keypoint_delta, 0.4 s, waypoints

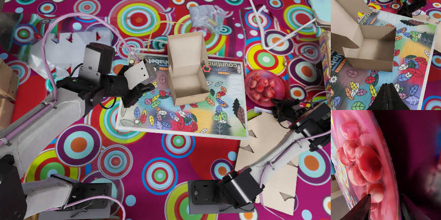R 588 920 416, -28 60 75, 17 80 -57, 30. L -7 569 298, 79 54 28, 34 -1 -94, 0. Camera 944, 6 93 37, 100 -7 0

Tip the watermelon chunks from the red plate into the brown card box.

R500501502501498501502499502 L500500500500500500500500500
